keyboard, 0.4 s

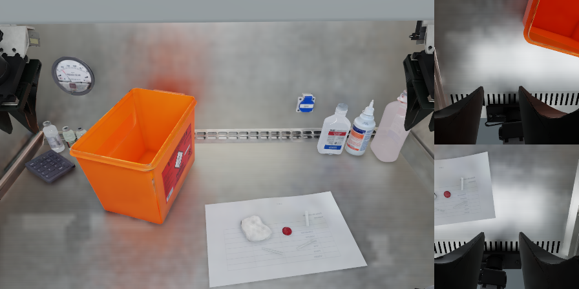R 354 289 421, 0 89 45, 100 1 -1, 40. L -338 289 412, 0 90 44, 100 1 -1, 40. Camera 593, 0 63 78, 100 0 0

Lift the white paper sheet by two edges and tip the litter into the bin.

R> a4 f23 w1 q1 x14 L> d58 f8 s6 i2 e1 l1 x14
